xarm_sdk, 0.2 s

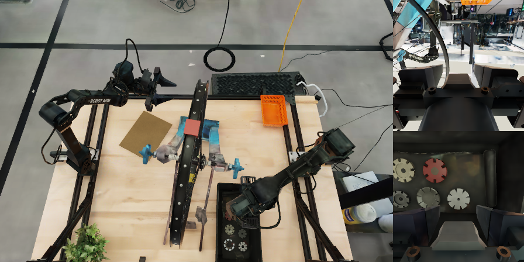R -154 -194 68, -2 4 -100, 100 -5 -3, 51. L 251 87 237, -15 -99 0, 99 -15 0, 55. Camera -290 -5 1033, 42 0 -91, 0 -100 1
right.set_servo_cartesian([-154.5, -193.7, 68.2, -178.5, -2.4, 87.3])
right.set_gripper_position(539)
left.set_servo_cartesian([250.6, 87.4, 236.6, -51.0, 89.8, -149.5])
left.set_gripper_position(583)

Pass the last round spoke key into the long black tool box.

right.set_servo_cartesian([-156.2, -216.9, 127.1, -170.6, -10.5, 80.6])
right.set_gripper_position(537)
left.set_servo_cartesian([250.7, 87.5, 236.6, -40.6, 89.8, -139.0])
left.set_gripper_position(597)
